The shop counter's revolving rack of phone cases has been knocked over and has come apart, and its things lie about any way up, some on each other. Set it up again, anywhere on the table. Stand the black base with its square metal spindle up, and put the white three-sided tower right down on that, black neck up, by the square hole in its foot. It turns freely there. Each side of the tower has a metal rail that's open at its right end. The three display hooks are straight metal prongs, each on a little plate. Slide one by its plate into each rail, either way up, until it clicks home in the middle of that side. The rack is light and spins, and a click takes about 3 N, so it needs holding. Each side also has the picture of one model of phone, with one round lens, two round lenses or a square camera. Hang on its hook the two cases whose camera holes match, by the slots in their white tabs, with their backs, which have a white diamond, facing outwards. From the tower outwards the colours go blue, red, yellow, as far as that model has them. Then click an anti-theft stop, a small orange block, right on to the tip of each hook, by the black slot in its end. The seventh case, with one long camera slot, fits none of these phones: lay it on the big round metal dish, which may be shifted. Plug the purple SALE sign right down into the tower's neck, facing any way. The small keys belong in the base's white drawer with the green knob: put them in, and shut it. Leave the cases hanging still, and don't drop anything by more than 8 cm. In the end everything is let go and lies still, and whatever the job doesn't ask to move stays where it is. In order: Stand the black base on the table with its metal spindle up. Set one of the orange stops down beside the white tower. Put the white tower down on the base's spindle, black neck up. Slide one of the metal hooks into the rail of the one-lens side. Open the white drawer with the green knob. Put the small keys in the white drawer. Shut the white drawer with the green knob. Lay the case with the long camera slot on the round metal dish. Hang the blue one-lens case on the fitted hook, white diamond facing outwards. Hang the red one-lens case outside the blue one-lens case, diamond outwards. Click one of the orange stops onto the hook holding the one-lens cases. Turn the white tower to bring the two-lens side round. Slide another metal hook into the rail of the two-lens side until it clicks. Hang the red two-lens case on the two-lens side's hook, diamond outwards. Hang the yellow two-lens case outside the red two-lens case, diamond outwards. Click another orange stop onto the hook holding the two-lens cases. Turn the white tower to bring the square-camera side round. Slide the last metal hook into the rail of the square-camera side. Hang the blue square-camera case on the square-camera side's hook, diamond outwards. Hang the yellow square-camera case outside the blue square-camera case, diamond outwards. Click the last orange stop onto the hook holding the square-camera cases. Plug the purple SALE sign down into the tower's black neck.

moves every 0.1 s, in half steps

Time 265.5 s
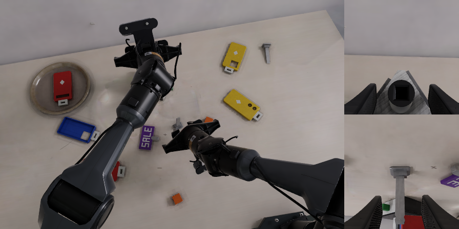C567 R508678309472579555411501455040 L483643357485558580598499520055

R504496501
R502498500
R502498500
hold
hold
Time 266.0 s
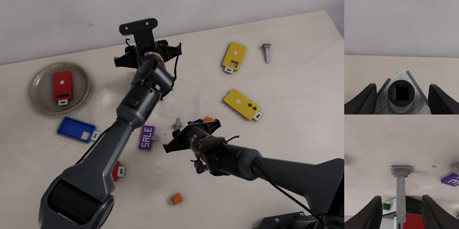C567 R508678309472579555411500455040 L483643357485558580598499520055

hold
hold
L498502500
L496500499
L496500499
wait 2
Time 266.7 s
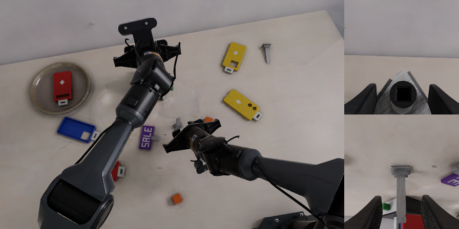C567 R508678309472579555411500455040 L483643357484559580598499520055

hold
hold
hold
hold
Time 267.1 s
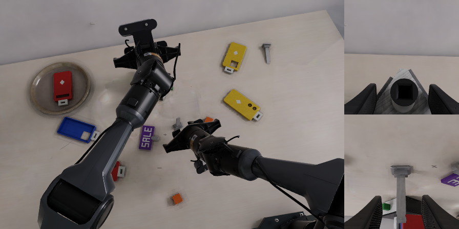C567 R508678309472579555411500455040 L483644357484559579598500520055

L500496500
L500496500
L502496500
L502496502
